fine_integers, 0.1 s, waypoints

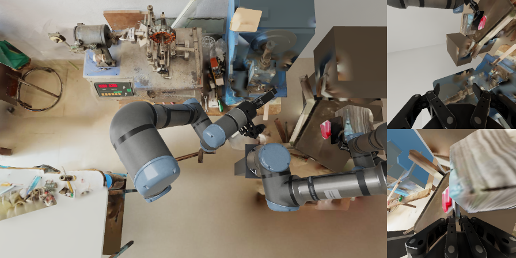R 141 -728 49, 61 34 -72, 1 -91 -42, 10. L 239 -251 481, 64 -71 -30, -2 37 -93, 87. Camera -113 -9 1434, 21 5 -98, 4 -100 -4
14094,-72820,4861,-25791,1798,-8822,996,23930,-25133,48060,-5284,21012,-14108,8700

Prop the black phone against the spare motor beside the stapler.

14098,-72704,4455,-25761,1811,-8825,27,23930,-25125,48056,-5237,20998,-14155,8756
